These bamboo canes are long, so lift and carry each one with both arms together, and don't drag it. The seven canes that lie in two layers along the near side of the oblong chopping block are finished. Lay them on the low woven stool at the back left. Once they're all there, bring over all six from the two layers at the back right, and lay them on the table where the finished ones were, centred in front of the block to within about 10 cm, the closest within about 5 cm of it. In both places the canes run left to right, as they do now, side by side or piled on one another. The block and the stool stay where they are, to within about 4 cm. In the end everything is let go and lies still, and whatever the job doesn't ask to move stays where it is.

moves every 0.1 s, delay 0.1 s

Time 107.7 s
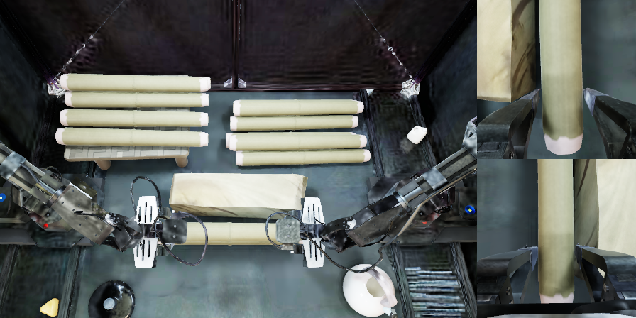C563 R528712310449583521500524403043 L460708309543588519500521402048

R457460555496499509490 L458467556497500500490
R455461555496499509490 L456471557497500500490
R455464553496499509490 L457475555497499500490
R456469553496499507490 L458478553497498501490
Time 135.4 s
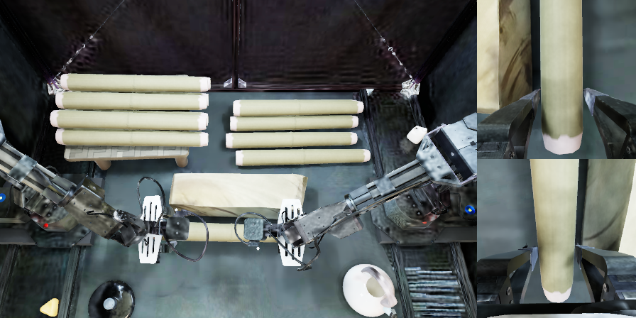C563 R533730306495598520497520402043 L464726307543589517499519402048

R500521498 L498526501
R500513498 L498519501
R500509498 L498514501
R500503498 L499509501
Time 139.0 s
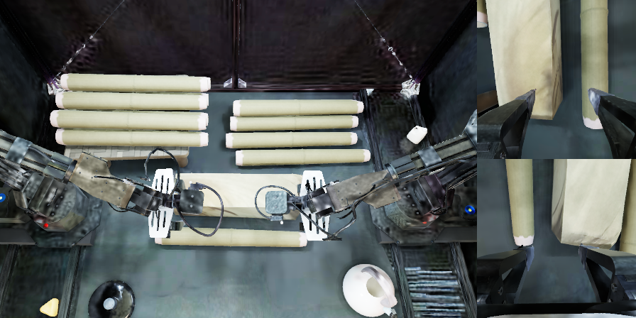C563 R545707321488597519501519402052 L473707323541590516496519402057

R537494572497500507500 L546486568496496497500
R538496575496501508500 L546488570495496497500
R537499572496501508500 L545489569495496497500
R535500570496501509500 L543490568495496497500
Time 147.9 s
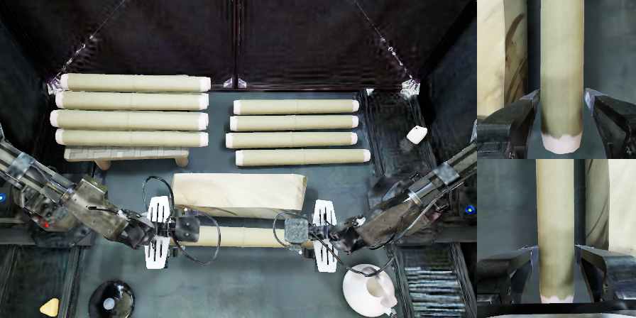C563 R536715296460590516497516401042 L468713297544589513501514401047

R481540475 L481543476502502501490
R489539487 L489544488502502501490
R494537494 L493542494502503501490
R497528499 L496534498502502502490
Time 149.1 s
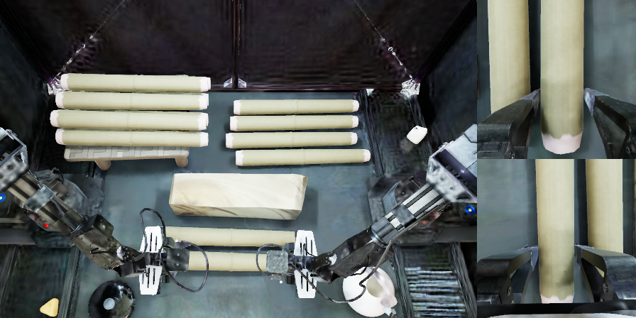C563 R532735289460590517497517401042 L464733291543589513501514401047

R499501502 L497505501502502502490
R499500502 L497504500
L497503500
L498502500
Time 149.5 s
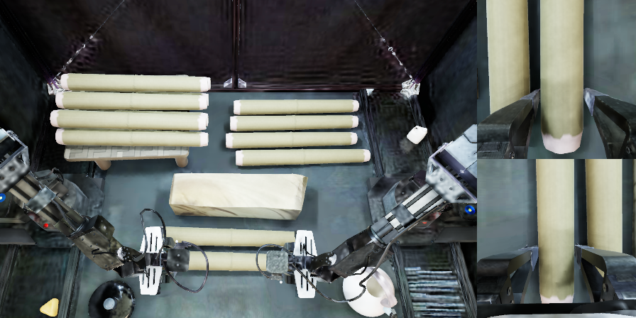C563 R532736289460590517497518402042 L463734291543589514500515401047

L498501500
L498501500
hold
R500502501 L499504500
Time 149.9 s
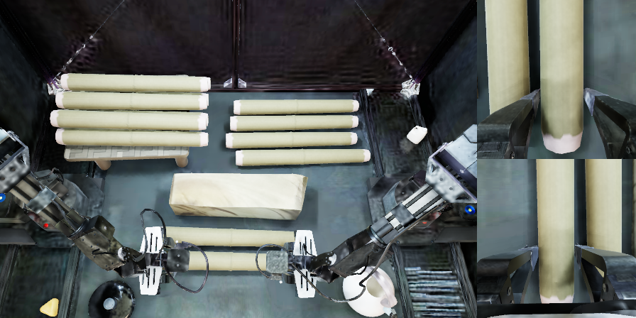C563 R532736290460590517498518402042 L463734291542590514500515401047

R500504500 L499507502
R500505500500501500514 L499506500500501500514
R501504500500501500508 L500502499500500499508
R500496499 L500495498499499499505
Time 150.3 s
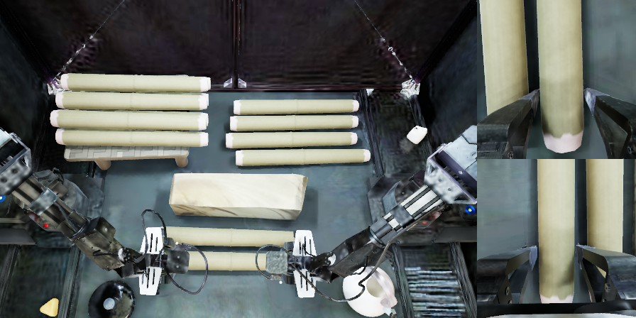C563 R532736290460590518499519402051 L463736291542590514496517401056

R500490497 L502488498
R501474496 L504472497498497499500
R500458493 L507457496498497498500
R505451500497501502500 L515450504497496498500
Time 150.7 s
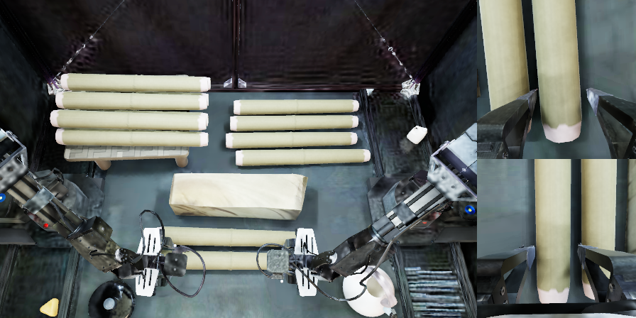C563 R533731291462590520499521402050 L462731290541590515494519402055

R511452508497501502500 L522451513496495498500
R521459525497502502500 L533456530496493499500
R531466540497502501500 L542459543496492500500
R538474556497503501500 L549465555495491501500
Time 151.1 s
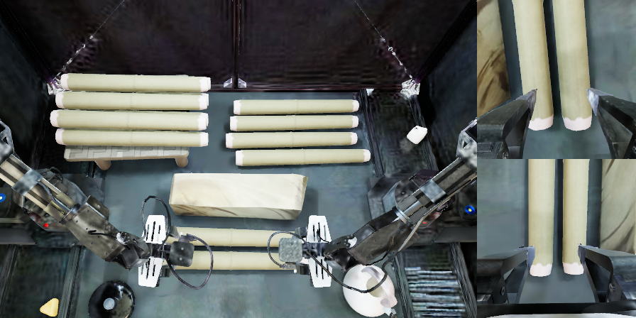C563 R540716298460590517501519402050 L469718298539591515492519402055

R543479562497502501500 L553470562495491502500
R545485566497502501500 L555475565496491502500
R546489566497503500500 L555480566496491504500
R543492561496503500500 L553482562496492504500
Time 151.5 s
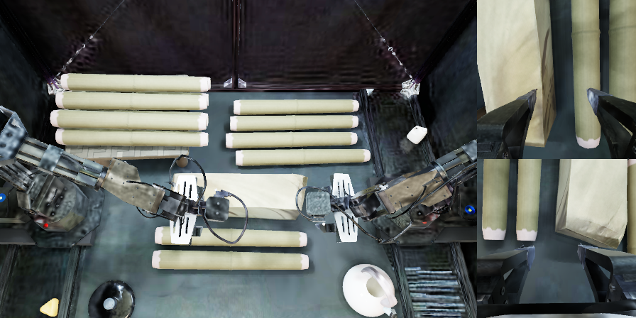C563 R553710318459590515503518402050 L483711317533593514494517402055

R541494556496504500500 L549484559496492504500
R536497547495504501500 L544485551497492503500
R532498542495504501500 L541486546497492503500
R528499536495504501500 L538488542497493503500
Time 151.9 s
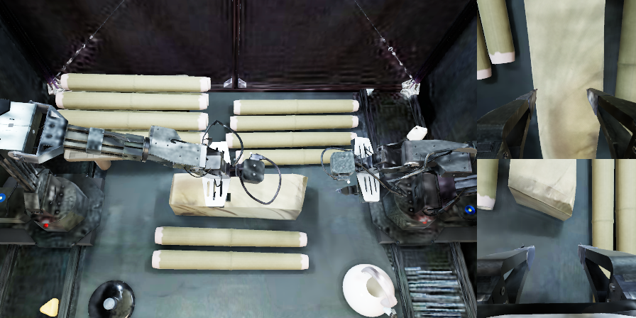C563 R569707340459590513506517402050 L499709337523596513497514401055

R526500535495504501500 L537489540498493503500
R526502534494503501500 L538490541498493503500
R528503536494504501500 L540490542498493504500
R528511536493504502500 L540497542498493504500
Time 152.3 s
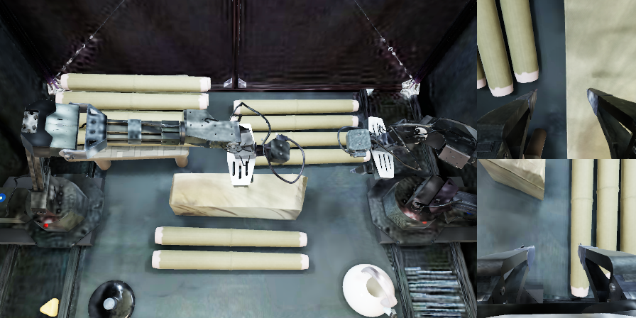C563 R579708353460591511507515401050 L511710349514598512498512401055

R528517536494503502500 L539505542498493504500
R521530531495504503500 L532518537499494501500
R515542524495504503500 L524528533499494499500
R506539515496504502500 L516523524499495497500
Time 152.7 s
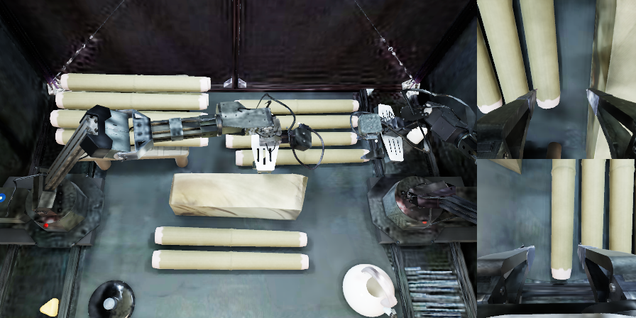C563 R588717364459591508507512401050 L521720359506599510500510401055

R502530509497504502500 L510514518500496496500
R498517503497503502500 L508499513500496495500
R498508501497503502500 L506491511500496495500
R498503501497504502500 L503488511500496496500
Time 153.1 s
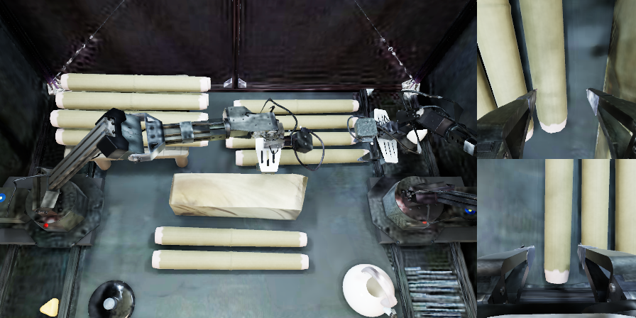C563 R589724366459591508506512401050 L523727361506599510500510401055

R498502501498503502500 L503487511500496496500
R498502500498503501500 L503487511500495496500
R498501500498503501500 L503487511500495496500
R499501500498502501500 L503487510501496496500
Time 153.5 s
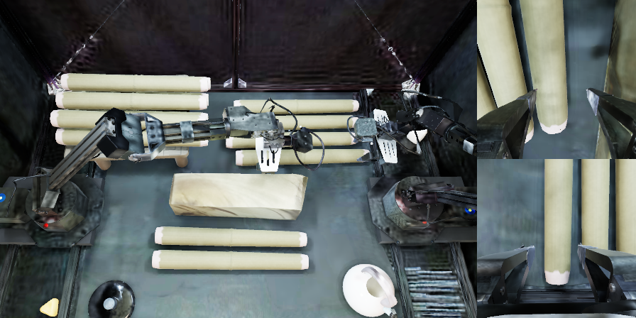C563 R589725366458590508505511401050 L522727362506599510501510400055

L503488506501497497500
L503488502
L503489500
L502492500
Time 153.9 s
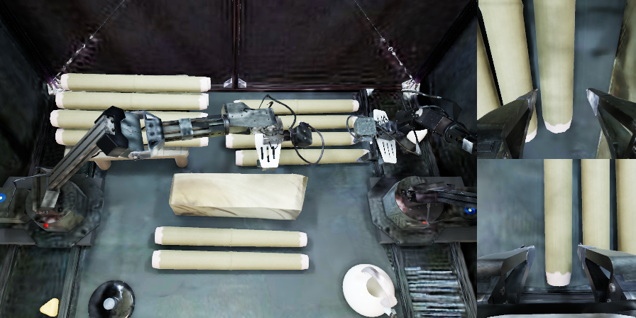C563 R588725366458590507504510401050 L523725363508599510504510401055

L502496499
L501498500
hold
hold
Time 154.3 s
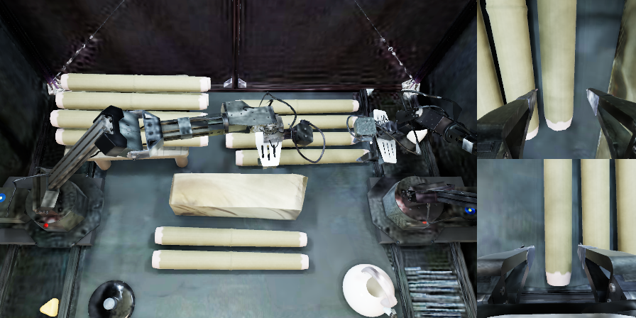C563 R588725366458590507504510401050 L523724364509599511504510401055

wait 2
R499505501 L500506500
R500510502 L499511501
R500519502 L499520502
R500525500 L497530503
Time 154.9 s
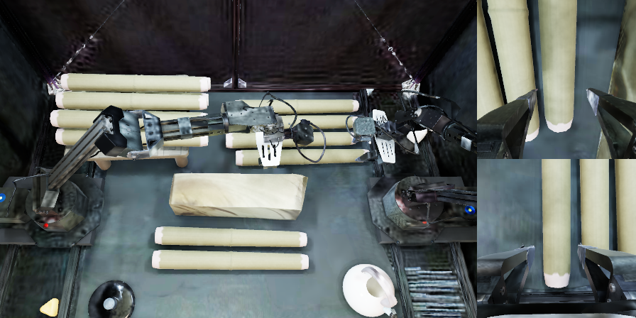C563 R588728367457590507504510401050 L524725364511599511504511401055

R500523500 L496531502
R500518499 L495531502499500503500
R500514498 L494529503499500504500
R500511497 L493528503499500504500
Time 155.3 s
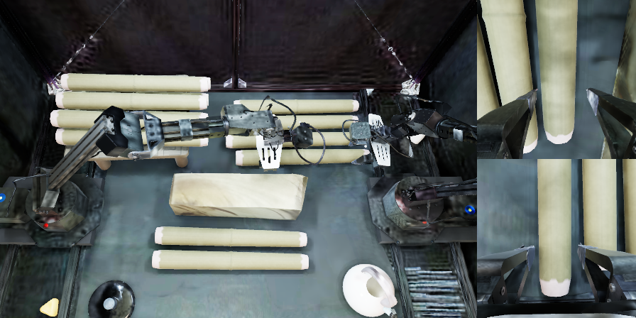C563 R588734368457590508503510401050 L525729364512599511504511401055

R500507497 L493524503499499504500
R500504496 L493521502499499504500
R500503496 L493519502499500504500
R500502496 L493518502499500503500
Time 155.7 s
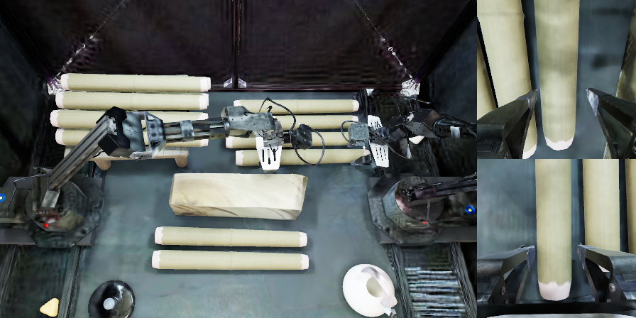C563 R588735369457590508503510401050 L525730364512599511504511401055

R500502496 L493517502499500503500
R500501496 L493516502499499503500
R500501497 L495513502499500503500
R500501497 L497509501
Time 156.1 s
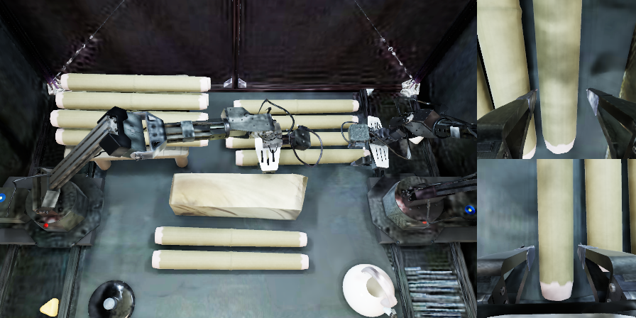C563 R588736368458590507503509400050 L524734365510599511505510401055

L498504500
hold
hold
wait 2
R499499500500500500480 L500499499500500500475
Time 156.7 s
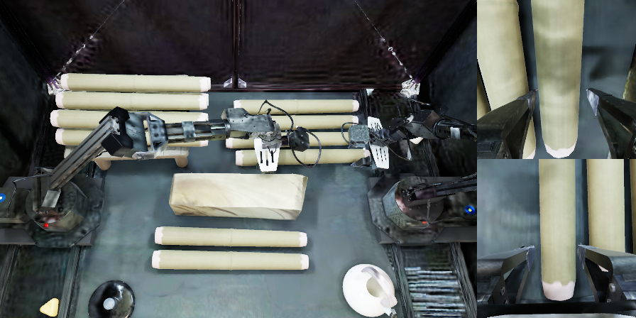C563 R588736368458590507503509400050 L523735365509599510504510401055

R499499500500500500480 L500500499500500500475
R500500500500500500488 L500500498500500500483
R500500500500500500489 L500501498500500500483
R500501499499500500489 L500500498500500500483
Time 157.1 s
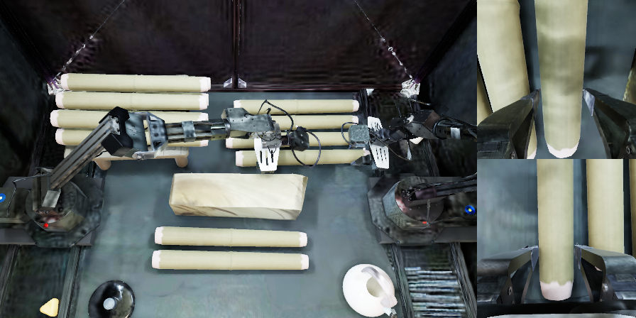C563 R588736368458590508503510401042 L523735365509599510504510401047

R500496500 L500496499
R500491500 L500492500
R499477500 L500477500
R499464502 L500462500
R496451499 L497445496
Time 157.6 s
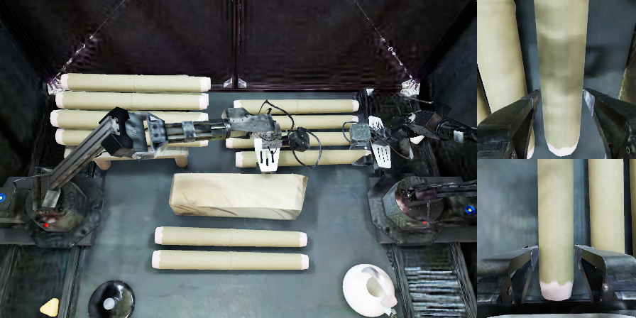C563 R588730366458590505503507400042 L523732364507599509504509400047

R493444495 L495433492
R487448485 L488437483
R483455477 L483445475
R477467469503500500490 L477457468502500498490
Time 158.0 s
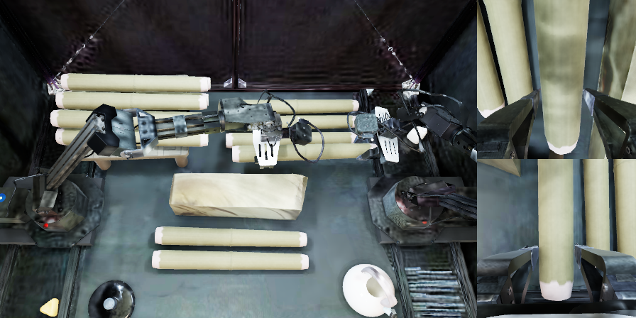C563 R584713360458590506502507400042 L519715358507599509503509400047

R474476465503500500490 L474466465503500497490
R474485465503499500490 L474475465503500497490
R476490467504500500490 L476480467502500497490
R478494470504500500490 L477484469502500498490
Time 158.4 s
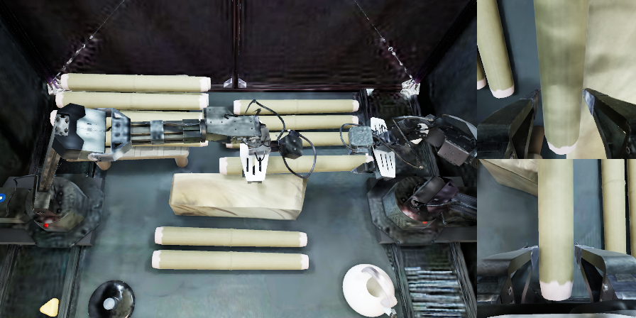C563 R576708346458591507501509400042 L510709345507599511502510401047

R478495470504499500490 L478486470502500498490
R478497471503499499490 L478487469502500497490
R477497470503500499490 L477489469
R474499464504500499490 L473491464502500499490
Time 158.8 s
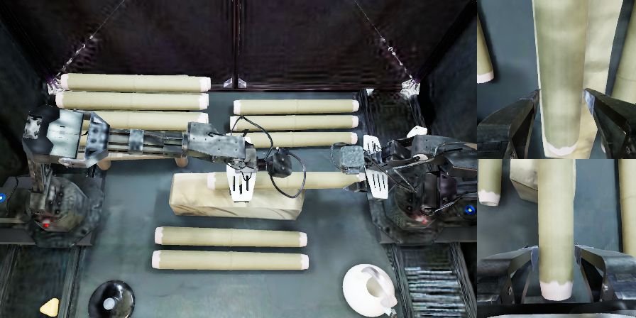C563 R568707333458590509501510401042 L503708333508599512502512401047

R471500459504500499490 L471492461
R466501449504499499490 L465495450502500499490
R462502442504499499490 L461497445
R460505435504500499490 L458500439502501499490
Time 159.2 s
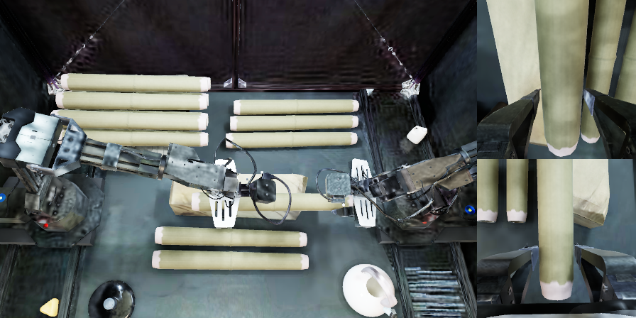C563 R558708316459590512499513401042 L493708316509599514501514401047

R459507432504500500490 L458501437
R460509432503500500490 L458505436501501499490
R460511431 L459508436
R464518438502500500490 L463515442501501500490
